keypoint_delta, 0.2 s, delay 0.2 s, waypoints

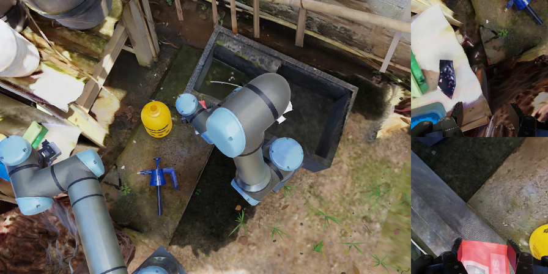R -21 1490 437, 13 98 13, -94 17 -29, 61. L -523 1189 148, -16 98 -9, 68 4 -73, 64. Camera 1727, 0 97 23, 100 0 0

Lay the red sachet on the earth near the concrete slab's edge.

R467532378471502495556493499 L500500500503501497496500504
